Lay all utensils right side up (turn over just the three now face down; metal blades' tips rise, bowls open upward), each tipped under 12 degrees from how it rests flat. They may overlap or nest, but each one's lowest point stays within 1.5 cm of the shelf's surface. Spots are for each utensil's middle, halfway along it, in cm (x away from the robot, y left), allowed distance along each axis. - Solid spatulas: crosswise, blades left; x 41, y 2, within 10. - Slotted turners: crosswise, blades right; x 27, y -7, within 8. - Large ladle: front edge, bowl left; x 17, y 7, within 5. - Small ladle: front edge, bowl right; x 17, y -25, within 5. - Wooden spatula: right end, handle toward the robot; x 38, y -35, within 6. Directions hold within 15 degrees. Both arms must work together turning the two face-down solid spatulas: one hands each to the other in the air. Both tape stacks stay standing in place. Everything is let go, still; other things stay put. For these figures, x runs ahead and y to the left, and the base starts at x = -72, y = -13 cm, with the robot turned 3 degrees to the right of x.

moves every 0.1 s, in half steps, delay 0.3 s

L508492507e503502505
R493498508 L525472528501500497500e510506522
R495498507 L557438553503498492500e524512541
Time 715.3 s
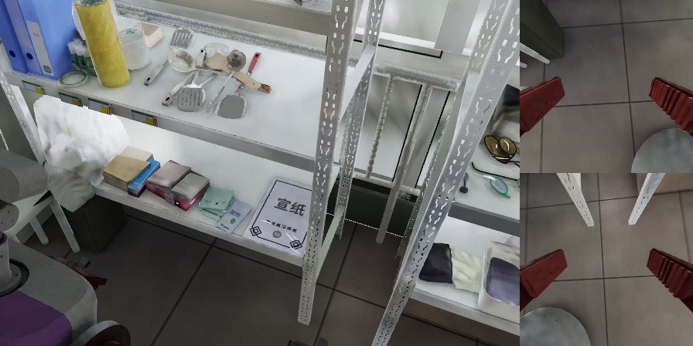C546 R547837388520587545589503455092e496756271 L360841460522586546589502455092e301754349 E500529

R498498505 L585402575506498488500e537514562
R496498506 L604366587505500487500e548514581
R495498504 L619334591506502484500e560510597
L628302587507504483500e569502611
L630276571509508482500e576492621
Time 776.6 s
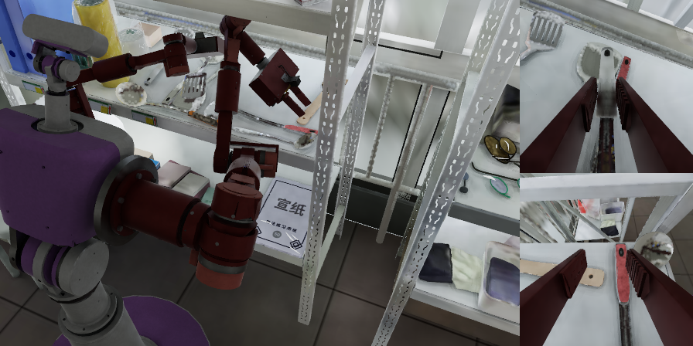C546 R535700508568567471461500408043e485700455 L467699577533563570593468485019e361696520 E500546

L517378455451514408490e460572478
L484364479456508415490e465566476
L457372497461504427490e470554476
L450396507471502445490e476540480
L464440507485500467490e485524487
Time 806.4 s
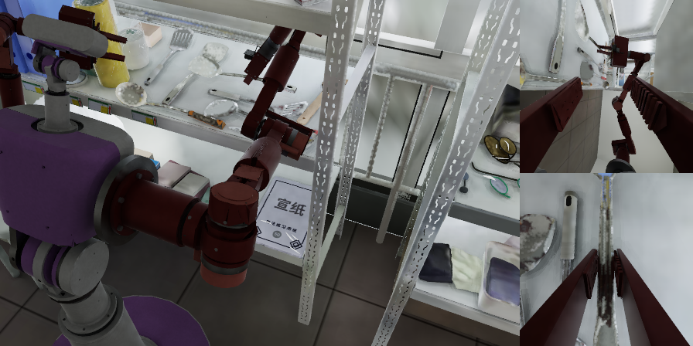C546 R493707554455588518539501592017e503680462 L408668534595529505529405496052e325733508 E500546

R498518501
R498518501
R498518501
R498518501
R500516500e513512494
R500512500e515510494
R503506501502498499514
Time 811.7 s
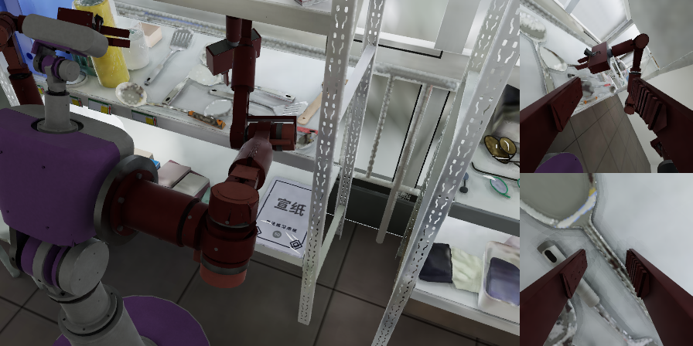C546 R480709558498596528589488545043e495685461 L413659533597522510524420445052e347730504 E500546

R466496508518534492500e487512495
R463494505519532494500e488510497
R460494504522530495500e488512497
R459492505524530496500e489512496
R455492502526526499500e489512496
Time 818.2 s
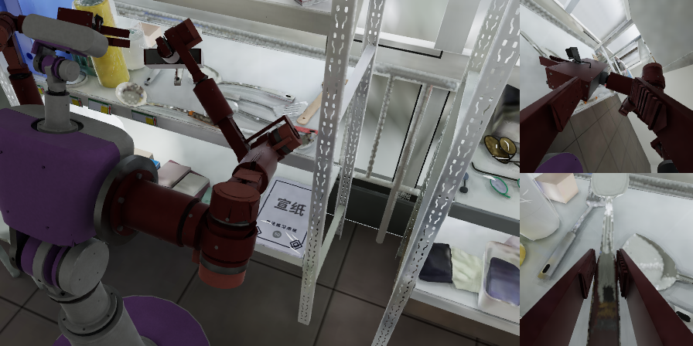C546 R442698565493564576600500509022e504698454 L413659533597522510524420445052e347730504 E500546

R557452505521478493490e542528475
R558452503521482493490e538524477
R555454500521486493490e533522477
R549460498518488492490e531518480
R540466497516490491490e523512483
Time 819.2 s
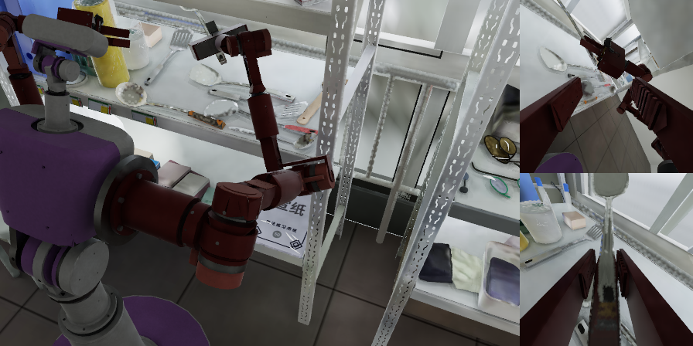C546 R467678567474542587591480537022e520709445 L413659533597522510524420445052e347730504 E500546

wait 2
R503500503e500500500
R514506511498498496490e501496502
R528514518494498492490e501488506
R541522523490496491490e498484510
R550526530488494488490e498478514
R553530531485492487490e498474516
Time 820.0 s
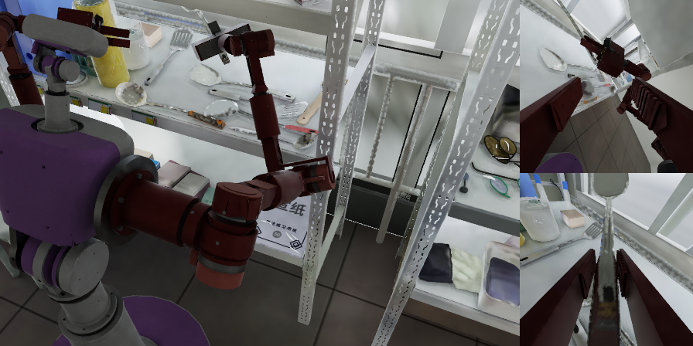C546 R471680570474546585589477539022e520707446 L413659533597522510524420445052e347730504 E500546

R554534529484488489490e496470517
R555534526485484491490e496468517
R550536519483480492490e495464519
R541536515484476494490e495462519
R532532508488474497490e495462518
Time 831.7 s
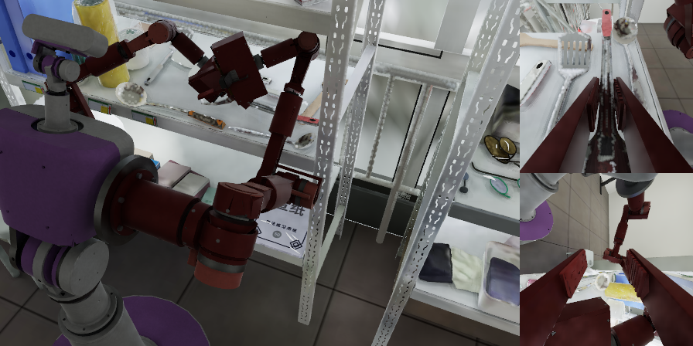C546 R461669490407534484464408516043e511712447 L495701516574560469462499407014e359696521 E500546

L492476482473486499490e493530490
L490472482471484498490e490536487
L486468484466482497490e489540485
L481464487463480496490e486544482
L476462491460478498490e487546480
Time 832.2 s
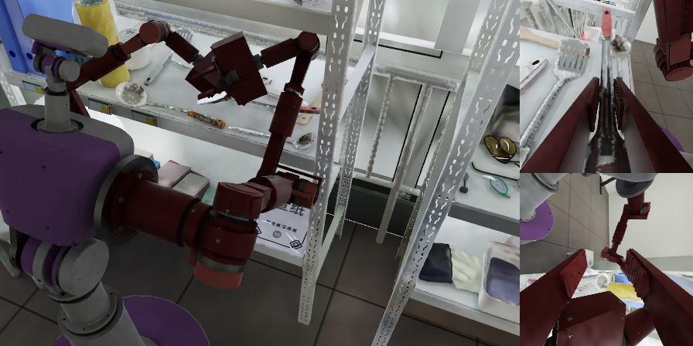C546 R461669490407534484464408516043e511712447 L493695512578552466474477406014e357702519 E500546

L474460496457478497490e485548476
L470458502455478496490e484548474
L463456510453476497490e483548472
L458458514450476496490e483548470
L454460520450478496490e484548468
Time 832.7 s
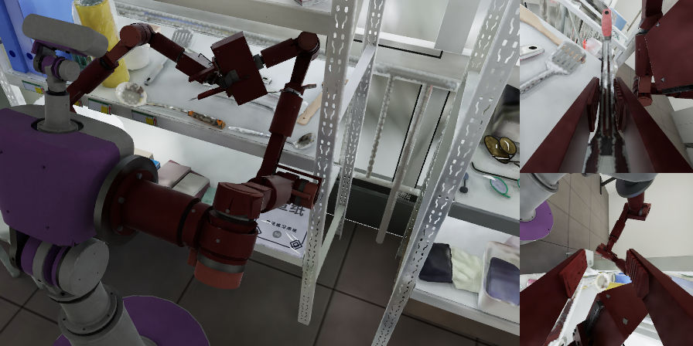C546 R461669490407534484464408516043e511712447 L487684510587536465492441420014e354714514 E500546

L450462526450478496490e483546466
L448466532452478495490e483544466
L446470532454478494490e483542466
L444474536454480494490e483538466
L444478536456482495490e484534468
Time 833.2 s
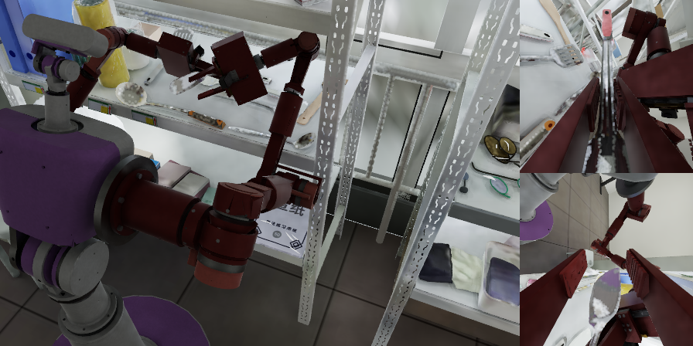C546 R461669490407534484464408516043e511712447 L474674517595518473504410457014e349727505 E500546

L445482535461482495490e486530469
L448486532464484494490e486528469
L451488528467486495490e486524473
L458490525473490494490e488518479
L466494522481492495490e492514482
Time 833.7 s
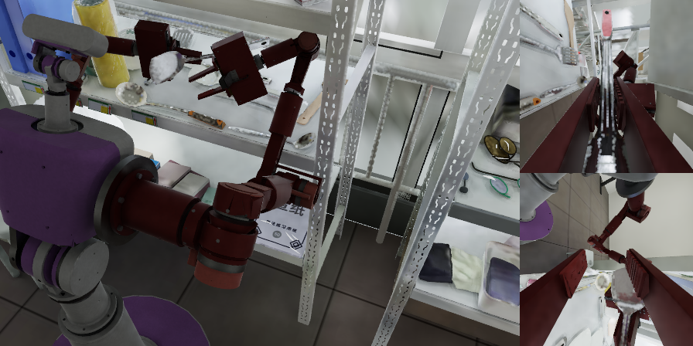C546 R461669490407534484464408516043e511712447 L460668526599504486504400498014e345736497 E500546

L474496516484494498490e494510487
L486496508490496498490e497506493
L495498502e498504495
hold
hold
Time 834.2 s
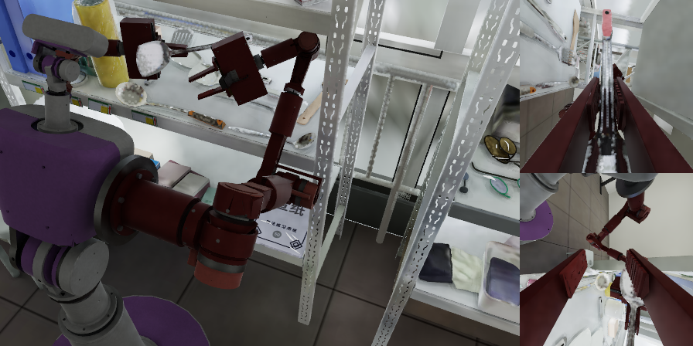C546 R461669490407534484464408516043e511712447 L452667531600499493500401517014e343740493 E500546

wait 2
R499492527501506506500e493500503
R499478592506524524500e475500507
R507474661509544535500e457504510
R525488690506552539500e448502510
R535508673505548531500e451502508
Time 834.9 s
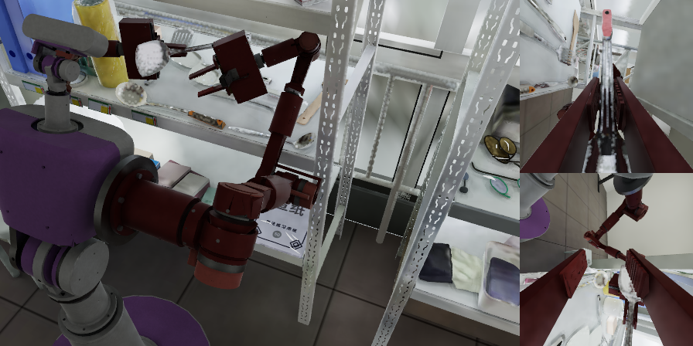C546 R461667499404526492473405516043e508712448 L451667531600499493500401517014e343740492 E500546

R528518612501532517500e467500506
R509506540499510507500e486498504
R500500504
hold
hold
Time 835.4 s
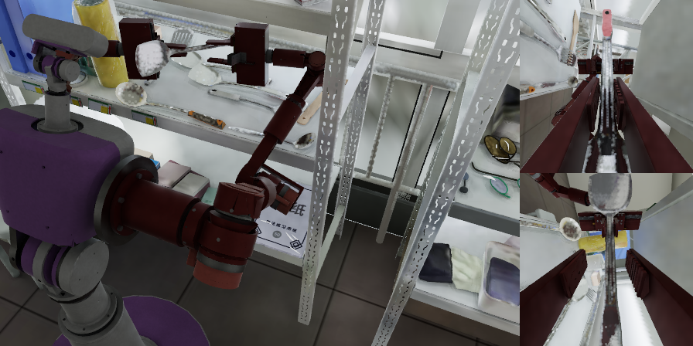C546 R467668534403504526500402518043e499713450 L451667531600499493500401517014e343740492 E500546

hold
R481496506e490498502
R445494520501502497500e471496504
R436492519e467496506
R468494507e484496503
R494498501
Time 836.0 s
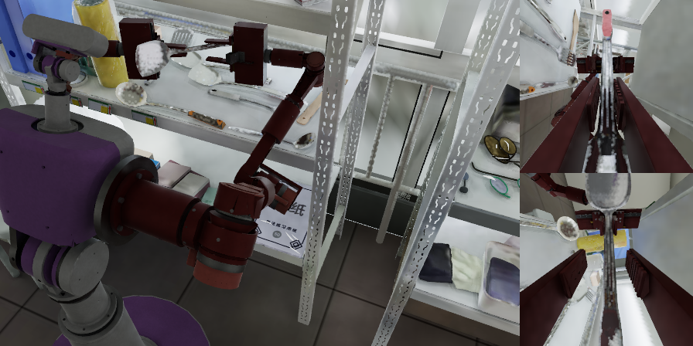C546 R462668536404505526500402518043e497712450 L452667531600499493500401517014e343740492 E500546

hold
hold
hold
R500498500502500499460
R500498500502500499460
R500498500500498500479
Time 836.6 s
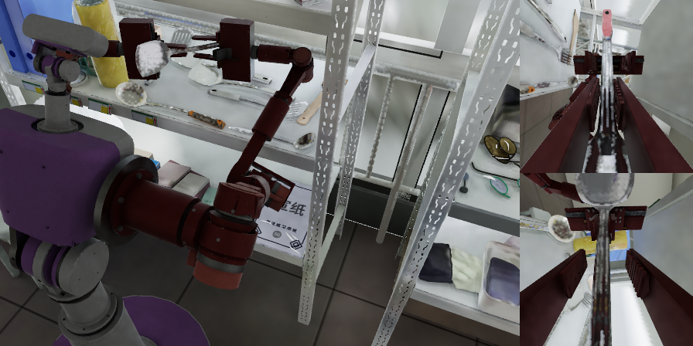C546 R457667537403505526500402517032e494712450 L452666531600499493500401517014e343740492 E500546

R500498500500500500485
R500498500500500500485
R500498500500500500485
hold
hold
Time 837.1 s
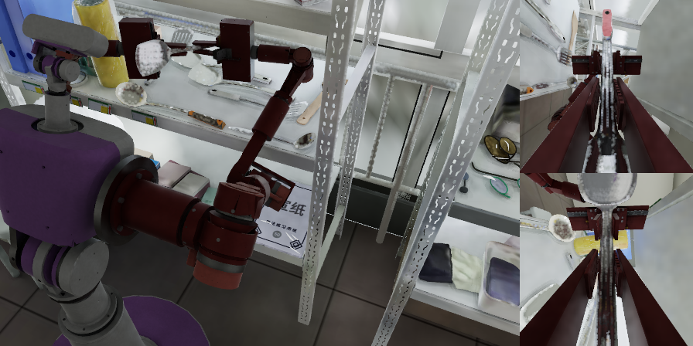C546 R457667537403505526500402517016e494712450 L452666531600498493499401517014e343740492 E500546

hold
hold
L500498500502500499539
L500498500502500499539
L500498500500500500523
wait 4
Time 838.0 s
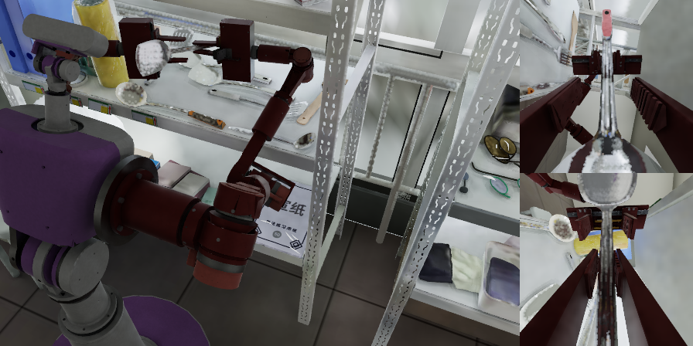C546 R457667537404505526500402517016e494712450 L450666531600500494501401514052e339738496 E500546

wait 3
L463494516517492508500e482494519
L381480553553470527500e444478556
L316462579573452537500e418466576
L342460564556458528500e432470559
L429480527525480511500e467486524
L486494504505496502500
hold
hold
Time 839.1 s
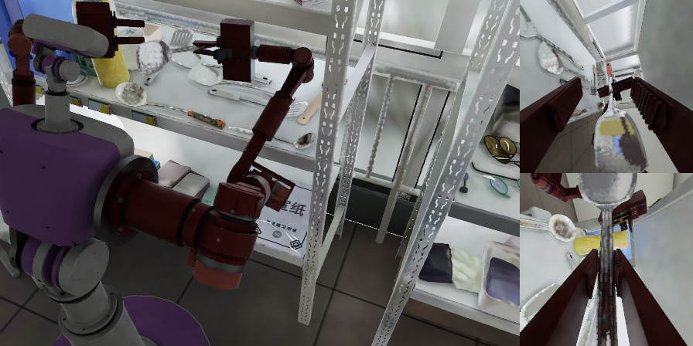C546 R456667537403505526500402517016e494712450 L419659545595516526522405477052e329735505 E500546

hold
R503502507497502499490e501496502
R512512532484508498490e506486508
R523524562466516497490e511474515
R536536582454524494490e515462520
R547548597445530494490e519452522
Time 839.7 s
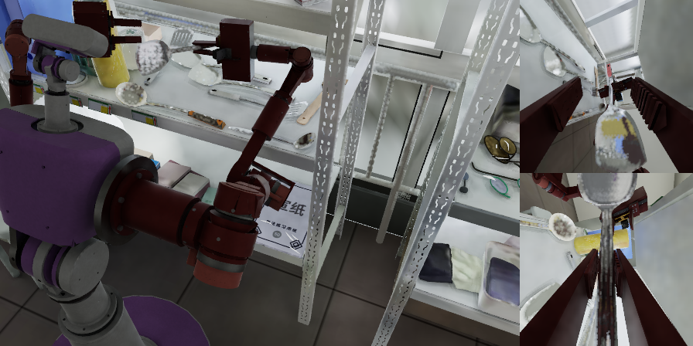C546 R457668540404507528500403523016e495710452 L419660545595516526522405477052e328734505 E500546

R558558601437536495490e521444523
R569564597434542494490e521438523
R573568586436544493490e521434523
R575566572438544494490e520430522
R575564557442544493490e519428518
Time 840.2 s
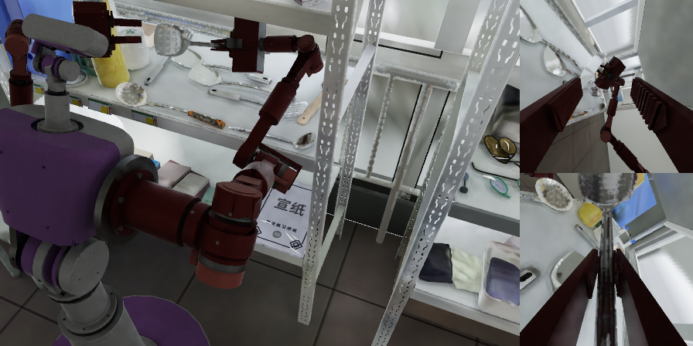C546 R471684566417533545511430571016e499697457 L419660545595516526522405477052e328734505 E500546

R570554541450542491490e517432514
R564544527459536492490e514440511
R553536516468530492490e512448508
R539522509478522494490e509462505
R521510504488512497490e505476502
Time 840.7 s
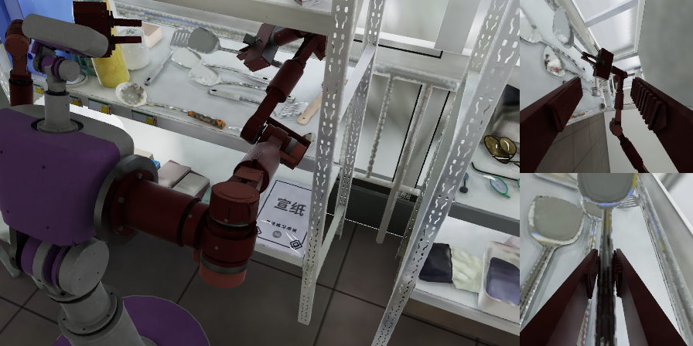C546 R490702580440564549541471587016e504682462 L419660545595516526522405477052e328734505 E500546

R507500501495504498490e501492502
hold
hold
hold
hold
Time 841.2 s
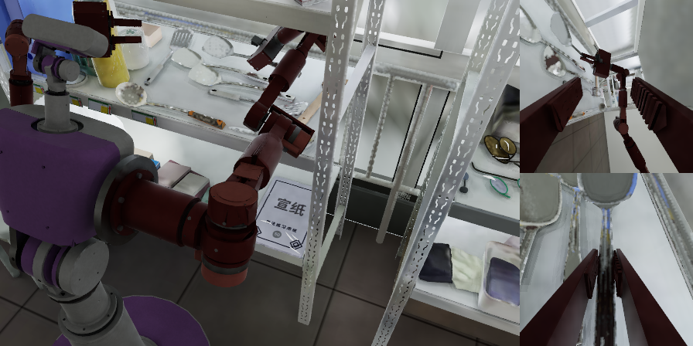C546 R496705582448571547549480585016e505674463 L419660545595516526522405477052e328734505 E500546

R503506501
R504514505
R504516505503500501490
R504516505e503512497
R504516505
R504514505
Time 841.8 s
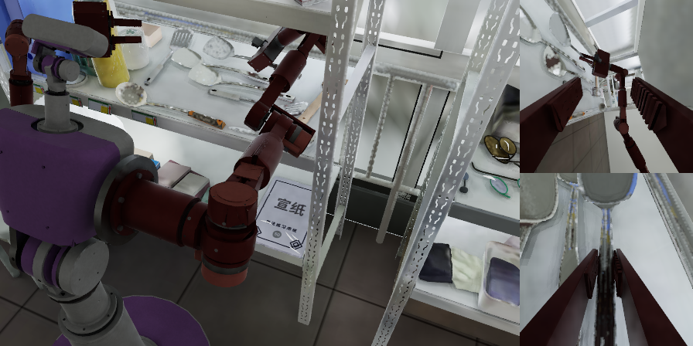C546 R496708582447570548550480584016e506674463 L419660545595516526522405477052e328734505 E500546

R503512503
R500512500
R500508500500502500514
R500502500500500500513
R500498500500500500505
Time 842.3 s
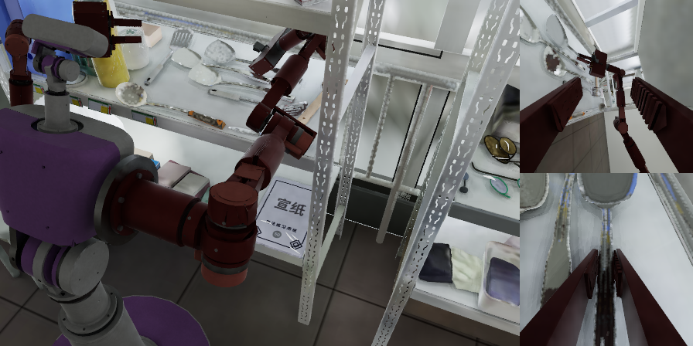C546 R497712583447570548550480584016e507675462 L419660545595516526522405477052e328734505 E500546

hold
hold
hold
R499474498
R499448498
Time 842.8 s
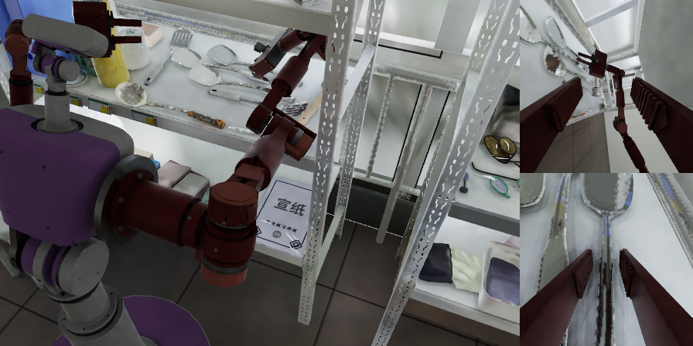C546 R498712583448570549550479584029e507675462 L419660545595516526522405477052e328734505 E500546

R505458496502500499515
R510476493502500499515
R505490496e510498498
hold
hold
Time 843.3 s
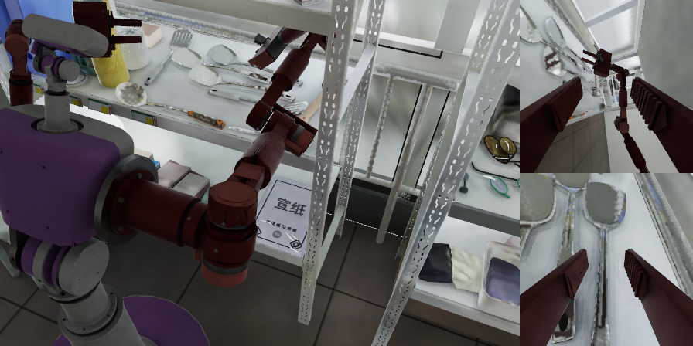C546 R498704582448570549550479584044e507673462 L419660545595516526522405477052e328734505 E500546

hold
hold
L511516504501500508500e504496505
L538562516505498531500e517482514
L559614531509494555500e534466527
L559646540514488577500e546452535
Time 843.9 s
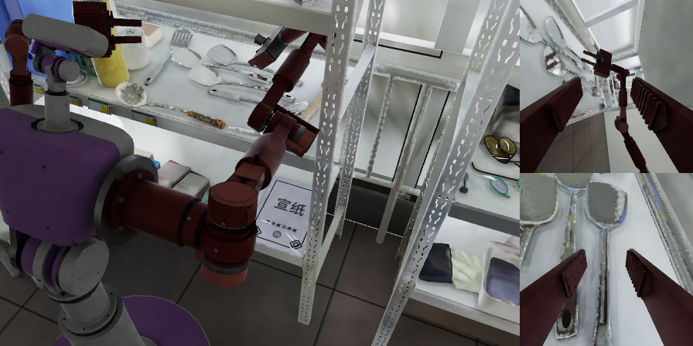C546 R498704582448570549550479584044e508674462 L421665545594522526529407477052e331731507 E500546

L534654548520484592500e554440540
L498632555526480595500e556434539
L464594557529474592500e554434533
L445548550529472581500e551438526
L446512537526476560500e538450518
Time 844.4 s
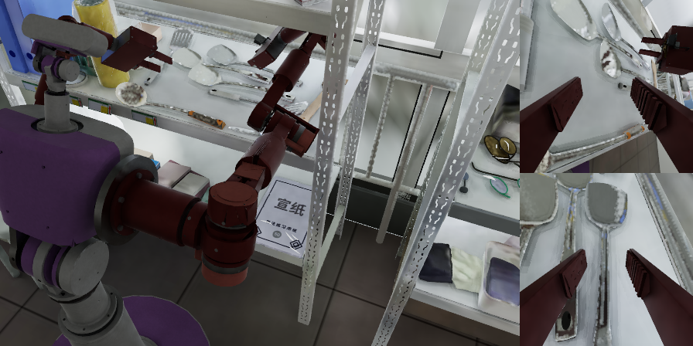C546 R498704582448570549550479584044e508674462 L429700557554572543584453473052e339722513 E500546

L466496522517484534500e522470510
L490494507506494513500e511488504
hold
hold
hold
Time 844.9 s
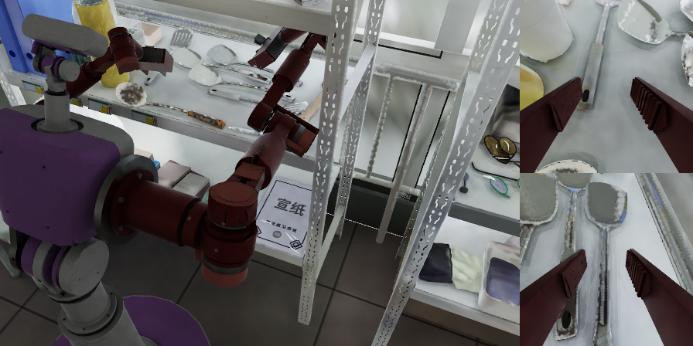C546 R498704582448570549550479584044e508674462 L419706565508577563599501486052e348711518 E500546

hold
L499502503500500500536
L498506505502500499536
L498506505501500497514
L497506503
L498506505
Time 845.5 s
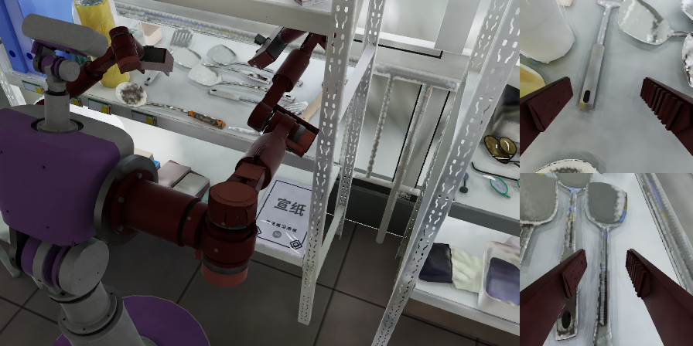C546 R498704582448570549550479584044e508674462 L419706565508577563599501486088e349711518 E500546

L498506505500498500500
L498506505
L498506505499498498500
L499506503
L500508500e489498505
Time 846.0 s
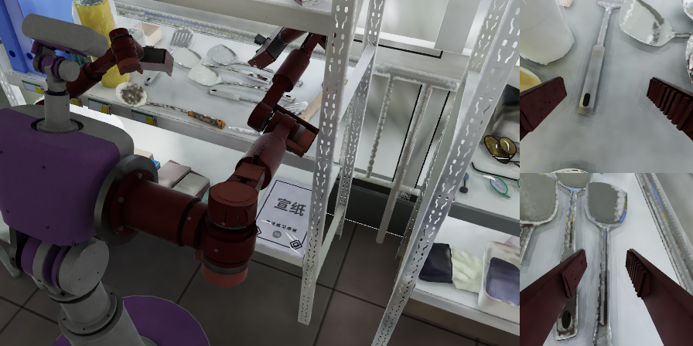C546 R498704582448570549550479584044e508674462 L419707567509577564599500486088e347712518 E500546

L500508500e487498506
L498504501
L500504500
L500504500
L500504500
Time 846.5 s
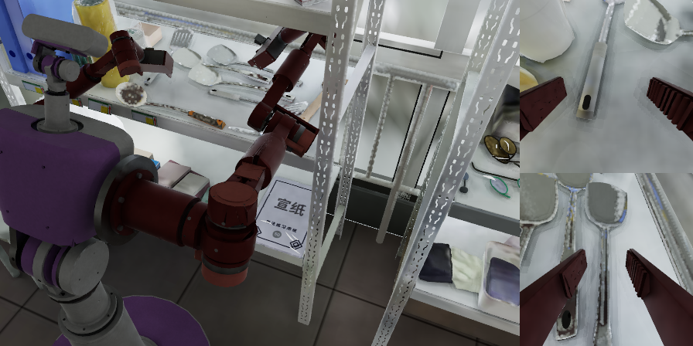C546 R498704582448570549550479584044e508674462 L418709568508577564599500487088e346712518 E500546

hold
L500504500
L500504500
L500504500
L502504499
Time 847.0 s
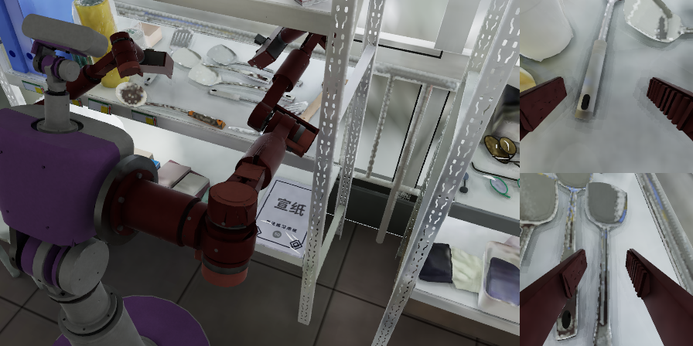C546 R498704582448570549550479584044e508674462 L418710567508577563599500487088e345713518 E500546

L502504499
L500504500
hold
L500502500
L500502500
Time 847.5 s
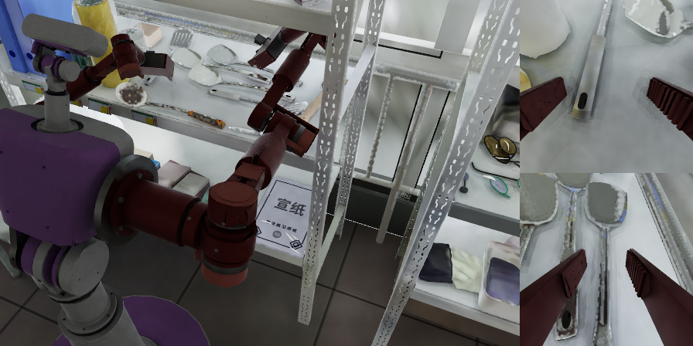C546 R498704582448570549550479584044e508674462 L419712567509577563599500487088e345714518 E500546

Le492496506
Le492494506
hold
hold
hold
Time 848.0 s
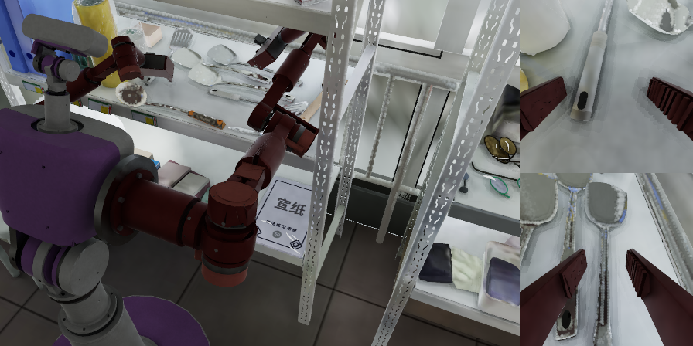C546 R498704582448570549550479584044e508674462 L418713567508577563599500487088e344714518 E500546

L500502500
L500504500
L500504500
L502504499
L500504500
L500504500
L500504500
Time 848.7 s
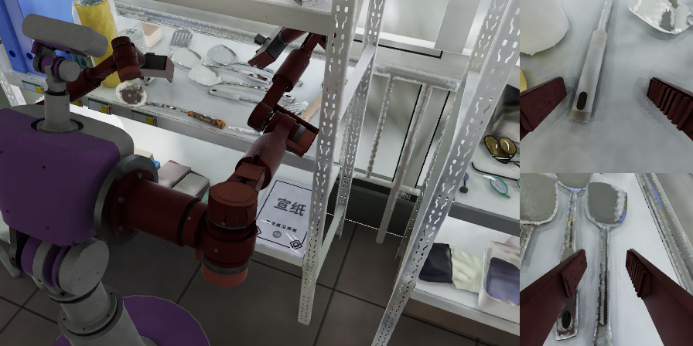C546 R498704582448570549550479584044e508674462 L419713567508577563599500487088e343714518 E500546

L500504500
L500504500
L500504500
L500500500
L500500500
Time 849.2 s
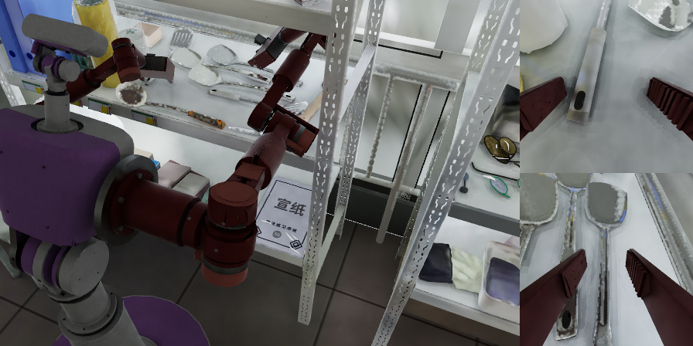C546 R498704582448570549550479584044e508674462 L419714567509577564599500487088e343714518 E500546

L499500498
L499496498
hold
L502498499500500500460
L502500499500500500460
L500500500500500500460
L500498500500500500460
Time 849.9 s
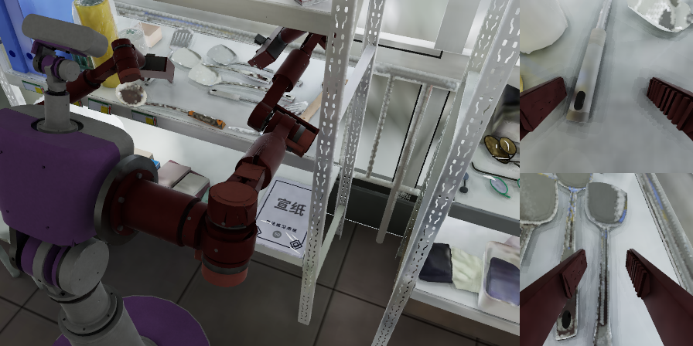C546 R498704582448570549550479584044e508674462 L418714567508577564599500487066e343715518 E500546

L500498500500500500465
L500500500500500500480
L500500500500500500480
L500498500500500500480
L500482500
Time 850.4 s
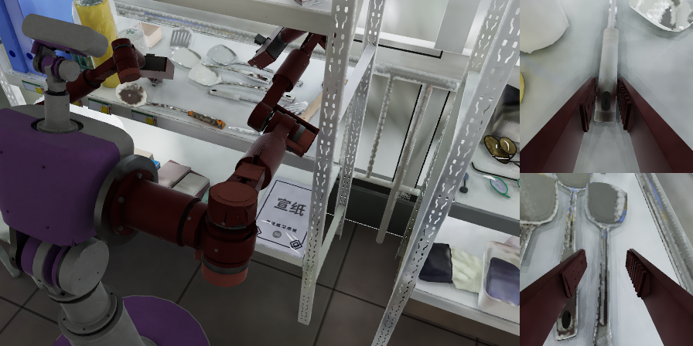C546 R498704582448570549550479584044e508674462 L418714567508577564599500487021e343714518 E500546

L501464502
L502458499
L502448499
L500448500
L500448500
L500470500
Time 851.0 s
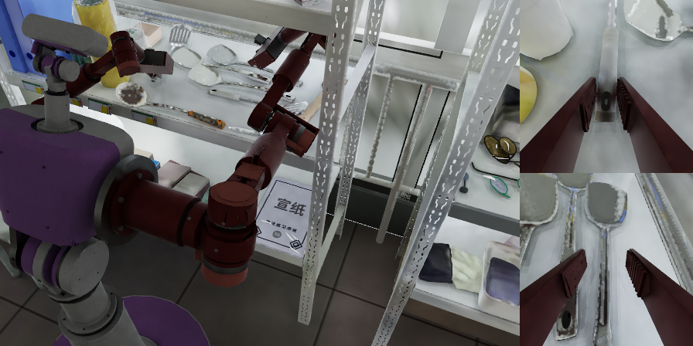C546 R498704582448570549550479584044e508674462 L418707567508577563599500487021e345710520 E500546

L503490501
L500498500
hold
hold
hold
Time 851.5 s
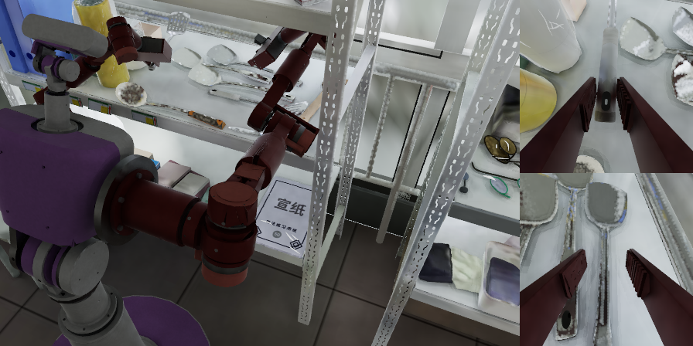C546 R498704582448570549550479584044e508674462 L418700568508577564599500488021e347705522 E500546

L503498497500506500490e495500502
L510498487499522503490e481500506
L517498473498540505490e468498512
L518494457499556507490e455496517
L518492437500568509490e445494520
L516492421501576508490e441492519
L507492407504578509490e436492517
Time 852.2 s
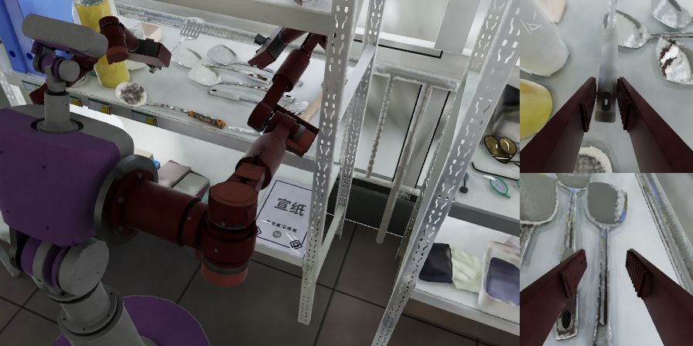C546 R498704582448570549550479584044e508674462 L422700561523578558591504459021e342705524 E500546

L499492398508576508490e437490515
L494494396509570505490e441492510
L487496405506560504490e449492509
L486498428506546504490e461492506
L490500456505526502490e477496503
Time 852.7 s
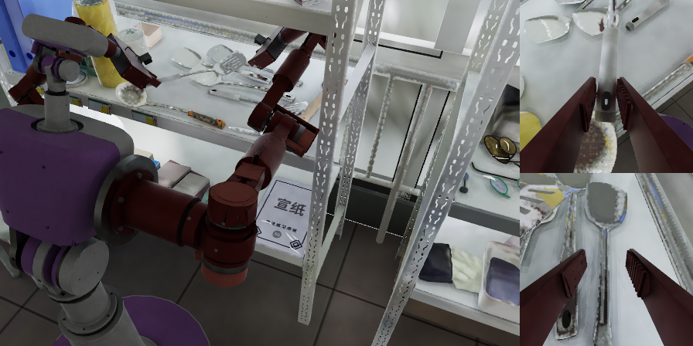C546 R498704582448570549550479584044e508674462 L424699535551580533539513409021e327704528 E500546

L495500485502508499490e492498501
hold
hold
hold
hold
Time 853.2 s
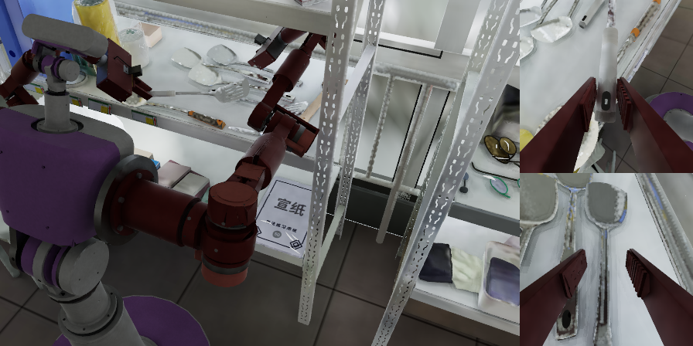C546 R498704582448570549550479584044e508674462 L422698524556579523517517403021e321703529 E500546

L505500502498502501490e504498500
L520504506497508503490e513500501
L540510515495516504490e525502498
L555514520491524504490e533504496
L564518522488528503490e539504494
L571520523487530499490e544504492
L575522522486532497490e546504491
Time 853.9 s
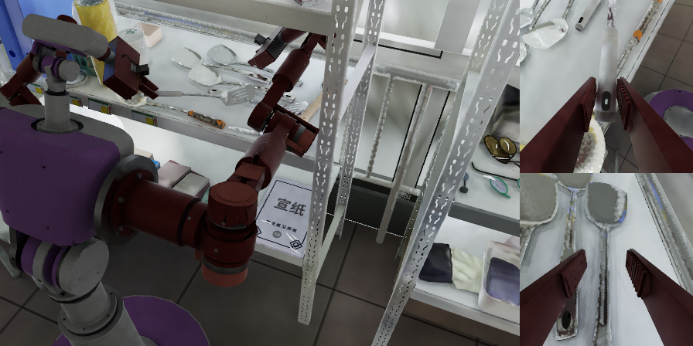C546 R498704582448570549550479584044e508674462 L429701528555582514505513401021e325703528 E500546

L572524519487530495490e548504490
L565522515488526492490e541504489
L555520511490522491490e535502491
L541514508492516492490e527502492
L525508502494510496490e517500495
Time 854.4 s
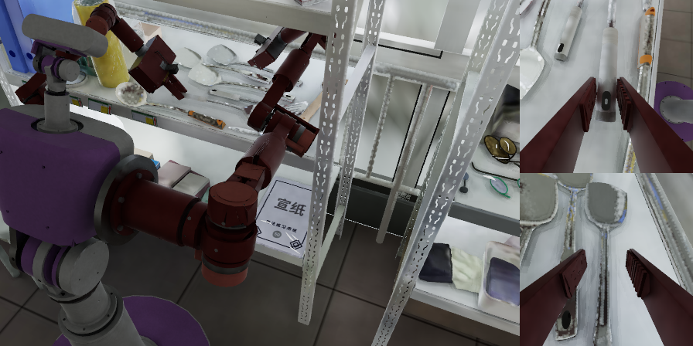C546 R498704582448570549550479584044e508674462 L448707534558580488476502403021e335704526 E500546

L510502498e508500499
hold
hold
hold
hold
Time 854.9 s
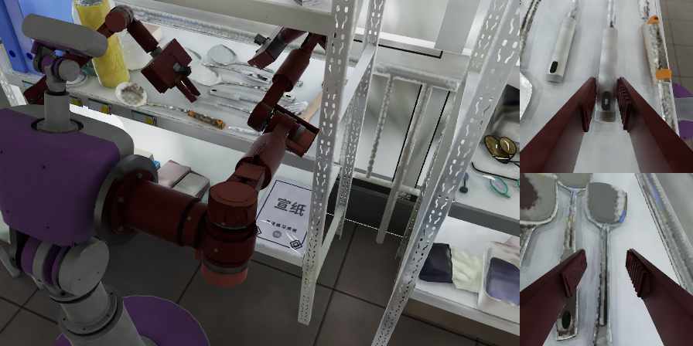C546 R498704582448570549550479584044e508674462 L454710535560578479468499405021e340705525 E500546

L499506503
L499514503502498499490
L498518501
L498518501
L499514503
L500508500
L500506500
